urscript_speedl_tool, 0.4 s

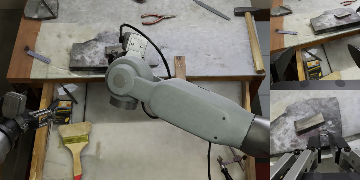R -64 796 600, -7 72 69, 96 23 -15, 18. L -269 748 447, 25 50 83, 96 0 -28, 84. Camera 859, -4 85 52, 100 5 0

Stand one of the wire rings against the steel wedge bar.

speedl(in_tool([-0.018, -0.070, 0.022, 0.07, 0.16, -0.51]), a=5) # right
rq_move(221) # right
speedl(in_tool([0.000, 0.000, 0.000, 0.00, 0.00, 0.00]), a=5) # left
rq_move(42) # left
